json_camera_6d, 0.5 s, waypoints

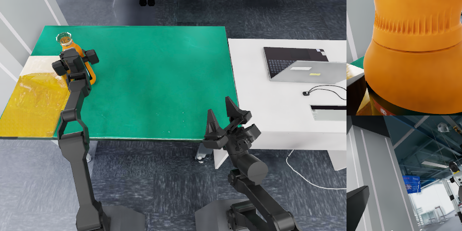R 134 -26 579, -40 -89 -21, 68 -44 59, 86. L -460 -281 928, -46 -69 55, 88 -41 23, 85. Camera 873, 1 -48 -88
{"right": {"position": [0.134, -0.026, 0.579], "rotation": [0.617, -0.089, -0.782, 0.679, -0.442, 0.586], "gripper": 0.086}, "left": {"position": [-0.460, -0.281, 0.928], "rotation": [-0.065, -0.595, -0.801, 0.884, -0.407, 0.231], "gripper": 0.085}}

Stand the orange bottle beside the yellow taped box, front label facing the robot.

{"right": {"position": [0.134, -0.026, 0.579], "rotation": [0.621, -0.088, -0.779, 0.675, -0.445, 0.588], "gripper": 0.086}, "left": {"position": [-0.442, -0.247, 0.919], "rotation": [-0.064, -0.604, -0.794, 0.884, -0.403, 0.235], "gripper": 0.086}}
